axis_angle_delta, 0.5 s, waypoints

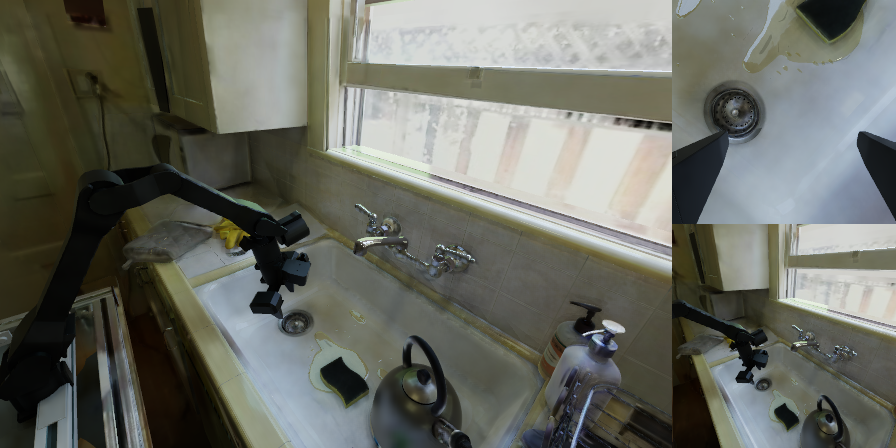R 441 -38 187, 22 -10 -97, -78 -62 -11, 84. Camera 143 -533 704, 60 65 -46, 75 -66 5

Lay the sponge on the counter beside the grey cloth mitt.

position: 5.4 -15.2 -11.8; rotation: -0.17 0.12 -0.98 31.8; gripper: 8.6
